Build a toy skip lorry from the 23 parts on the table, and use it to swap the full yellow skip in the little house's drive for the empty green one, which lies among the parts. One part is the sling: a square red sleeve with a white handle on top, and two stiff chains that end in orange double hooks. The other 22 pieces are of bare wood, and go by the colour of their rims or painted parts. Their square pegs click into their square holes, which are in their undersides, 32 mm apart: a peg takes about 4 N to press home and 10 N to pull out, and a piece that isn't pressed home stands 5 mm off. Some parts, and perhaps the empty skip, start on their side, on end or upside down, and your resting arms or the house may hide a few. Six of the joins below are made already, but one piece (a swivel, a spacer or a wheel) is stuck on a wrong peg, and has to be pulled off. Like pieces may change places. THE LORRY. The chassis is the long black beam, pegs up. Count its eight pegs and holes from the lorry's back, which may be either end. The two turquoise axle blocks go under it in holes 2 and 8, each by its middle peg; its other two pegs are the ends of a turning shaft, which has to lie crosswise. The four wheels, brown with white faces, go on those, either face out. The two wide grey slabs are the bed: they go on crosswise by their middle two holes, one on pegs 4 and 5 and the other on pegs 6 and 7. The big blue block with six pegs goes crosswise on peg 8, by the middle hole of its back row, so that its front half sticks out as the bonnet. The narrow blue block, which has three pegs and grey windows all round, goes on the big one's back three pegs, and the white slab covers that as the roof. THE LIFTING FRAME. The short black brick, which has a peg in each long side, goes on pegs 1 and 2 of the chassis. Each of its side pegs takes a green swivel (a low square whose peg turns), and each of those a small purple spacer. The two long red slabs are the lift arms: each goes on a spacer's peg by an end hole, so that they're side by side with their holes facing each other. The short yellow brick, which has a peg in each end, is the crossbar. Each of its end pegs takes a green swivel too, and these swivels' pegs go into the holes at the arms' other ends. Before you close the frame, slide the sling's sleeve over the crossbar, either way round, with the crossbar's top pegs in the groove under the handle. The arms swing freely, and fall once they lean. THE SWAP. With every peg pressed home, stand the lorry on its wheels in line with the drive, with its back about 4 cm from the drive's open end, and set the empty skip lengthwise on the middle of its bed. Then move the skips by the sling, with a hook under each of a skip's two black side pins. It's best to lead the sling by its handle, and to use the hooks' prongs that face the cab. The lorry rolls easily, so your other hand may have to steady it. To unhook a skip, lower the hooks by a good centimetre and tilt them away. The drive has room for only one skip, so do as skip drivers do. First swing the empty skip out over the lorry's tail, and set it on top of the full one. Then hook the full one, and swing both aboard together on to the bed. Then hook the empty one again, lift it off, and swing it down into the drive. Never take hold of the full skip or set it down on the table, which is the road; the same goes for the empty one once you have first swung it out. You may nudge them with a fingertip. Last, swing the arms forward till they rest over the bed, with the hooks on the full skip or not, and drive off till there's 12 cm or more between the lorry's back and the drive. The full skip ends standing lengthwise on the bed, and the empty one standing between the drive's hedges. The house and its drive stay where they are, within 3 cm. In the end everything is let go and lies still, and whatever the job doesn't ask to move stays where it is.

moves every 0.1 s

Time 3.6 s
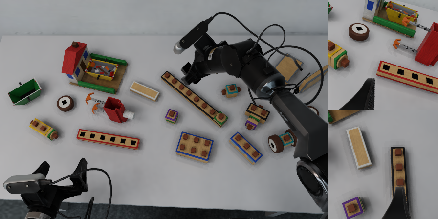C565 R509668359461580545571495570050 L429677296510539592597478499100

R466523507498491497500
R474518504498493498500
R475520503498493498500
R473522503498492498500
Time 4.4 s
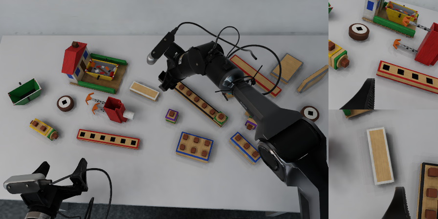C565 R492684362458584535559496581050 L429677296510539592597478499100

R472526498498491498500
R477521497498493499500
R481518495499494499500
R483515496499495499500
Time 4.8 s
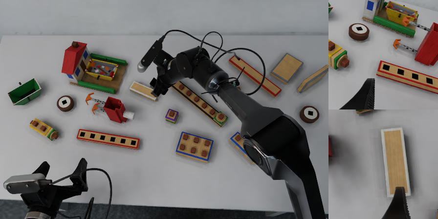C565 R485693362458586529554497584050 L429677296510539592597478499100

R484513496499495499500
R486511496499495499500
R488509496499495500500
R490507497500496500500
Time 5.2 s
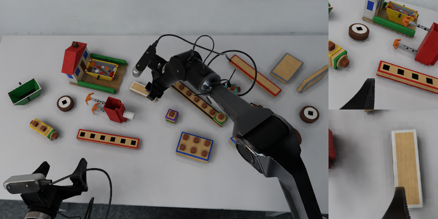C565 R482697361458587527550498586050 L429677296510539592597478499100

R491505497500497500500
R491504497500497500500
R491504497500497500500
R492504497500497500500
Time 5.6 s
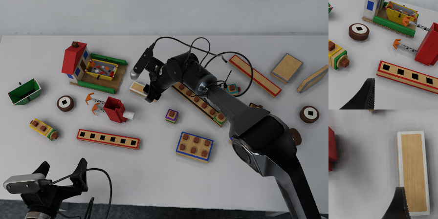C565 R480700361457587526549498587050 L429677296510539592597478499100

R493503497
R495500498
R496498498
R497497498
